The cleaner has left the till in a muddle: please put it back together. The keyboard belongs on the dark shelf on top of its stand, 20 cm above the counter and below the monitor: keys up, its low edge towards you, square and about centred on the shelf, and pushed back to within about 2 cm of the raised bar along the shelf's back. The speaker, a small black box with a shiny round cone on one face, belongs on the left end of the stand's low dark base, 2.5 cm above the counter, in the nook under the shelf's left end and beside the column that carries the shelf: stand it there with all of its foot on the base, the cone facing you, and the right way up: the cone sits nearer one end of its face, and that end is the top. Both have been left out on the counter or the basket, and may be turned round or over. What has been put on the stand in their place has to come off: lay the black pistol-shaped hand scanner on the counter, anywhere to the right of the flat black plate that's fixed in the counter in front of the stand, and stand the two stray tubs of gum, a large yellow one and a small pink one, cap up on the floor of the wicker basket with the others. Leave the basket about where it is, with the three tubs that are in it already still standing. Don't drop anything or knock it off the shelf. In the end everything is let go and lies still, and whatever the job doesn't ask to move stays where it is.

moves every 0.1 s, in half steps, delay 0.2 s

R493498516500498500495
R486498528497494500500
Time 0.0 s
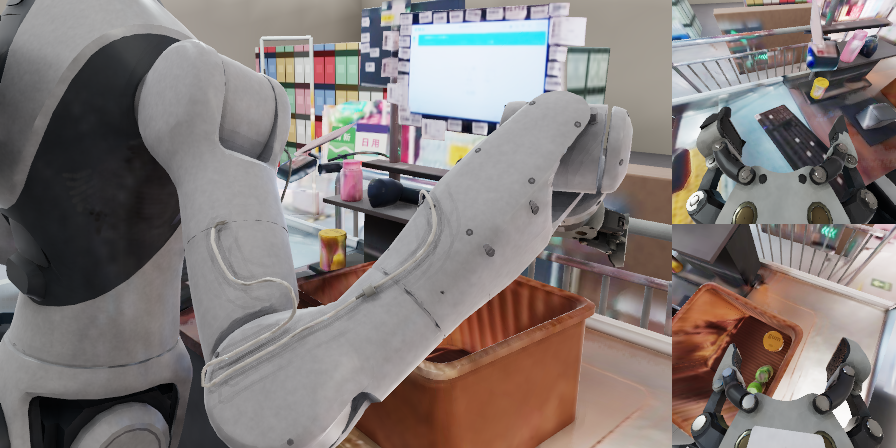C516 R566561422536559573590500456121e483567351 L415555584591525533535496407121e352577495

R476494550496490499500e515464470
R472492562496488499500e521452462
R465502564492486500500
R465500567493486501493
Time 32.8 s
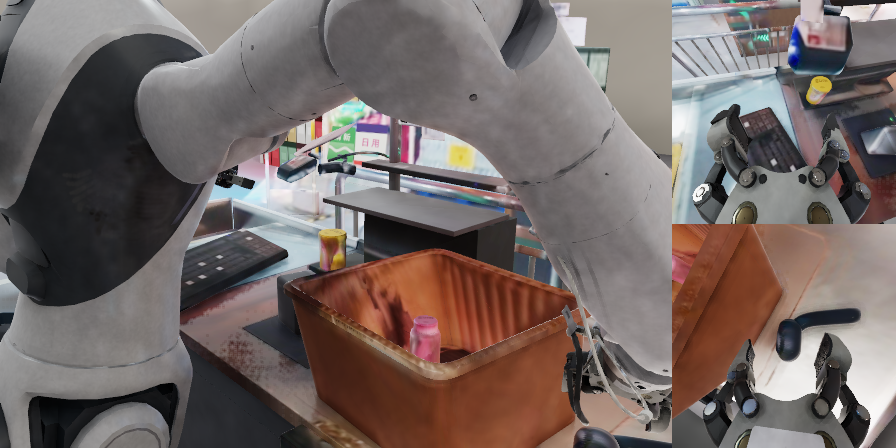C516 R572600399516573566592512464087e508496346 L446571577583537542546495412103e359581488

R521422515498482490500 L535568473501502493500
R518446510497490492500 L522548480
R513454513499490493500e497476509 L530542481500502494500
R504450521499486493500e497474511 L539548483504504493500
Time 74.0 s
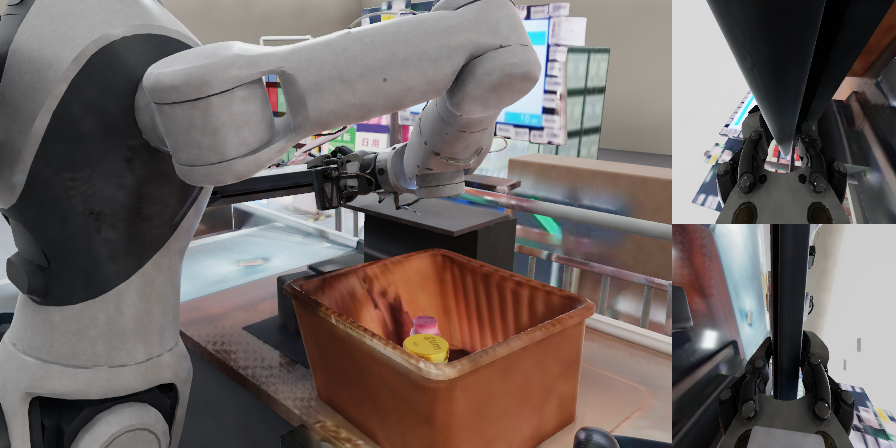C516 R483556513418518554487402513037e533502411 L467556524572485432509599488026e349551538

hold
hold
hold
hold
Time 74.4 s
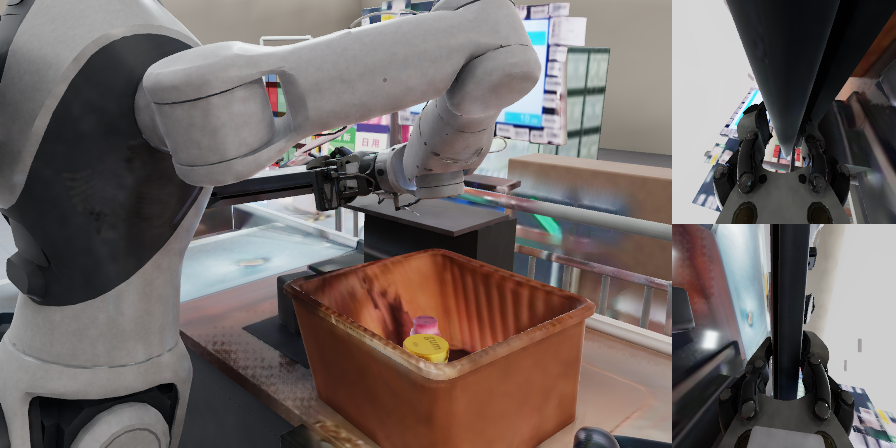C516 R483556513418519554487402514037e533502411 L467556524571484432510599488037e349551538

L496502507
L490502510
L475504526
L461508537
L455518546504498504500
L455524546504498507500
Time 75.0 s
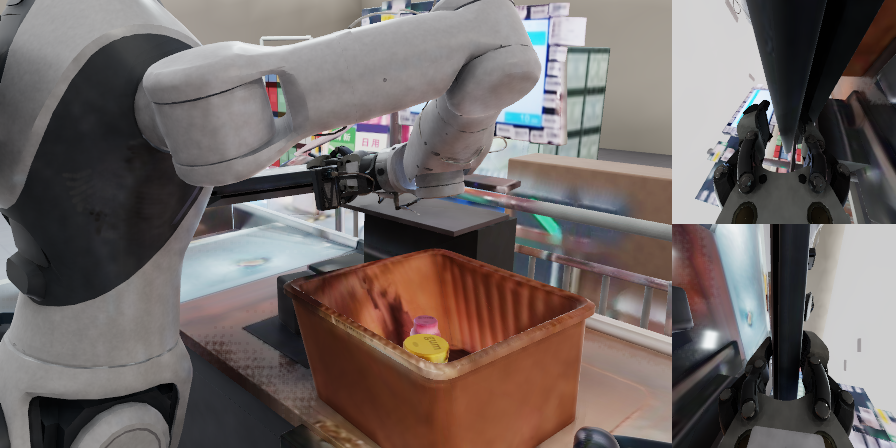C516 R483556513418518554487402513037e533502411 L463556528571484432510599488037e348549538

R506502497500504500490 L465538538513498515514
R511502494500508500490 L475550531520498522514
R525504483501520499490 L479554527523498528525
R537504477501530499490 L482556527526498531519
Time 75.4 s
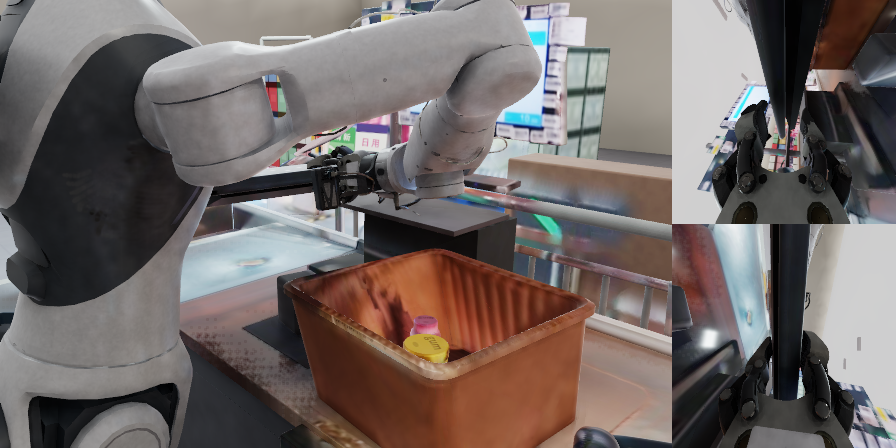C516 R484556513419518556488402514037e533502408 L456563535573497431501600496049e344544540

R544502470501536499490 L483554526527500529527
R545502468501538499490 L485552521526500528519
R545500468501538499490 L485552521526498528527
R545500468501538499490 L483554523527498529518
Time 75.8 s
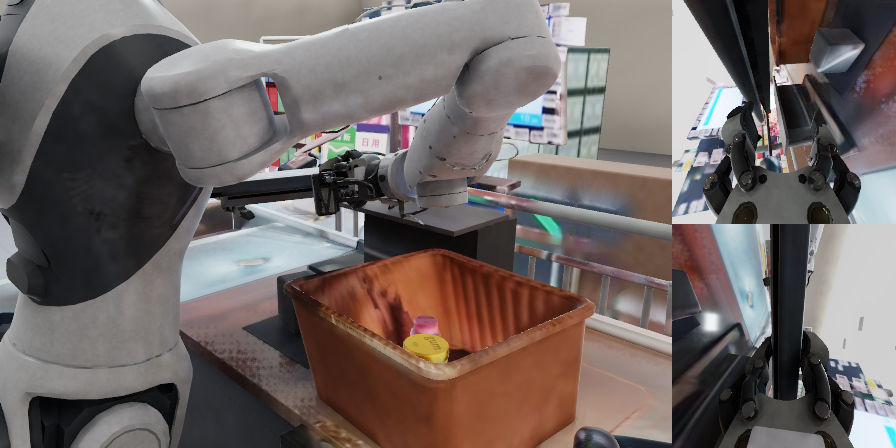C516 R492557509436519575489402515037e533501396 L452575541571525434479597514082e343538542

R545502468503538500490 L483552523526498528530
R544502470503538500490 L485548519524500527522
R542502471501540501490 L489534514517500520514
R541500476500538503490 L494518509511500511500
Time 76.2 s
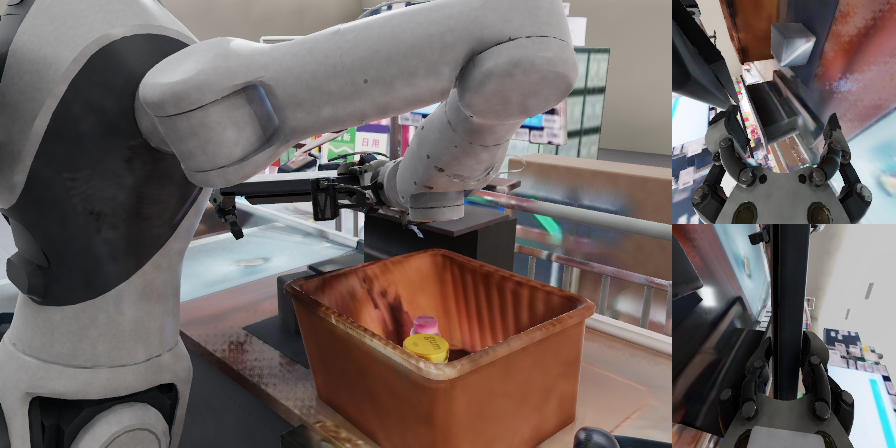C516 R502557503460518590493402517037e532502381 L449586545564551442459586531118e342534543

R537500486501538504490 L496510504506500506500
R534498494503538503490
R523498514503536503490
R514502531504534501490
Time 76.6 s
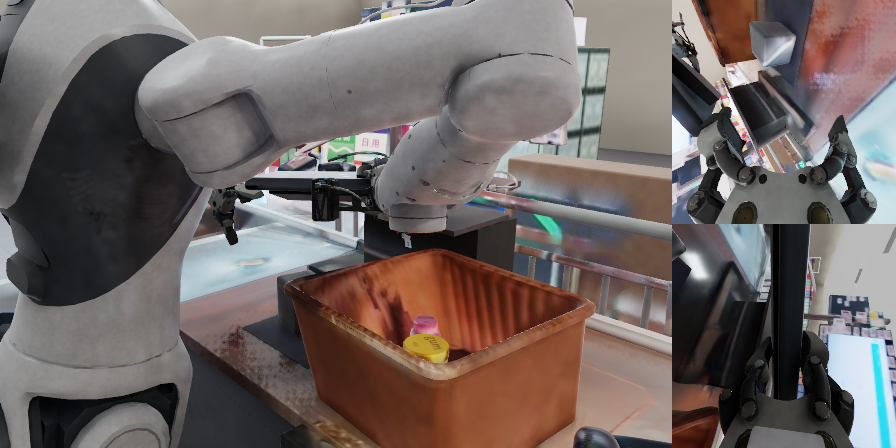C516 R512557501488517598500401517037e530504375 L448589546561557445455582535120e342534544

R502502549504534499490
R495504559503532500490
R486504562503528500490
R489504559504526499490
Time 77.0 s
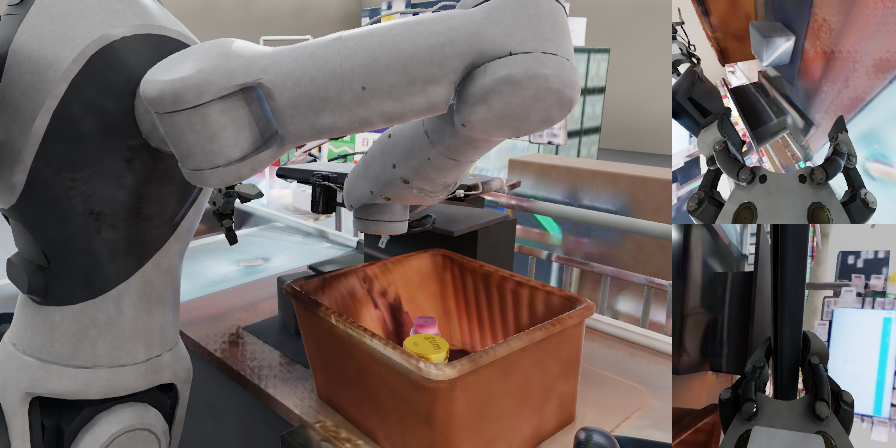C516 R518557509517514597505401513037e533505386 L448589546561557445455582535120e342534544

R488504538501514499490
R489508531501508499490
R499510530503512497490
R499506524503508497490
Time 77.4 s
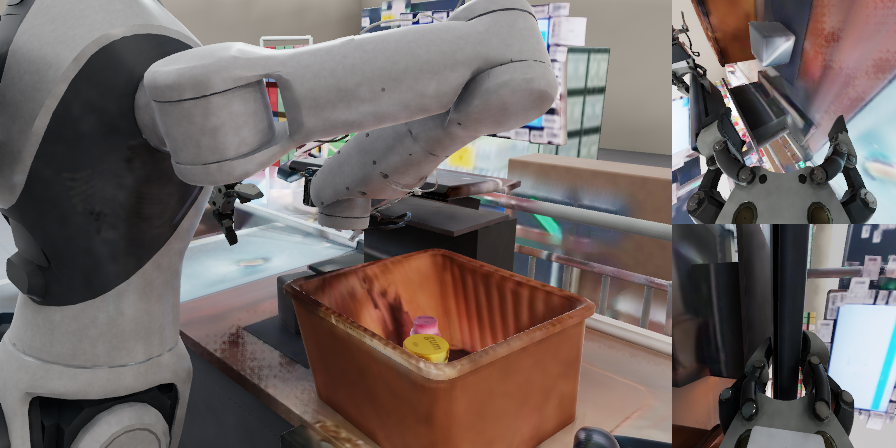C516 R518559517532513594507401511037e535506404 L448589546561557445455582535120e342534544

R492508517501502499490e493494538
R499512513e493492535
R500512511500500497490
R500510508
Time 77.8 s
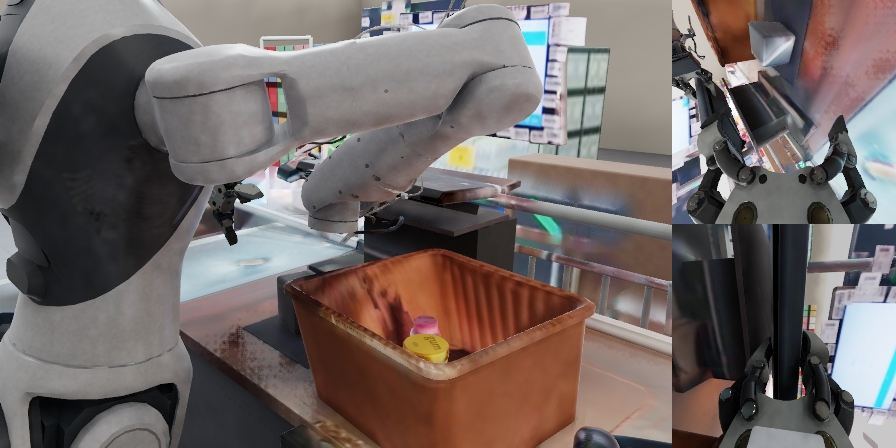C516 R519561520537513592508401510037e534507411 L448589546561557445455582535120e342534544

R501510504
R500510503
R499508504
R497506503e497496514
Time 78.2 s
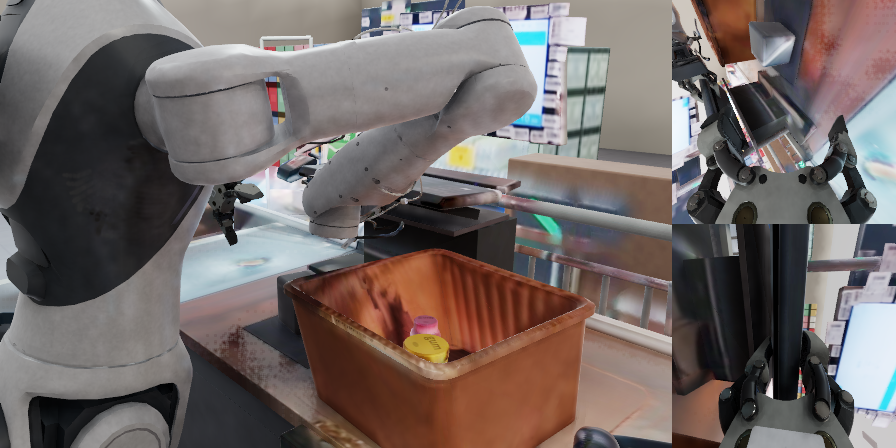C516 R520564521538513592508401510037e533507414 L448589546561557445455582535120e342534544

R497504503e496496513
R499506504
R499504501
hold
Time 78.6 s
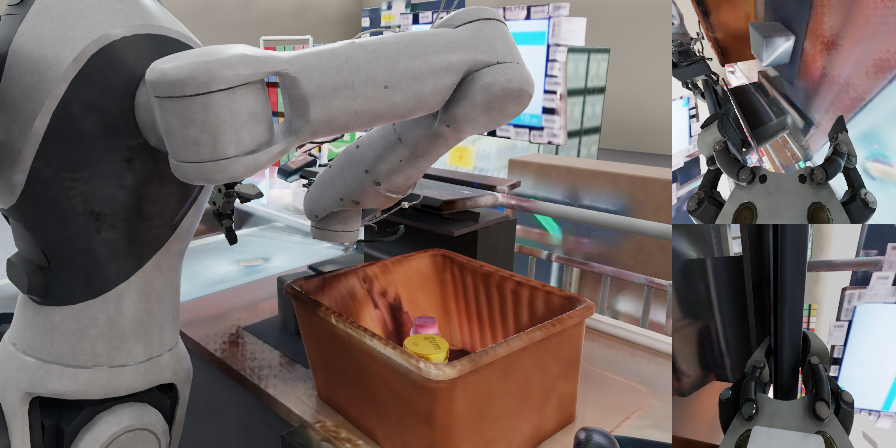C516 R520565522538512592508401510037e533507415 L448589546561557445455582535120e342534544

hold
hold
hold
hold
hold
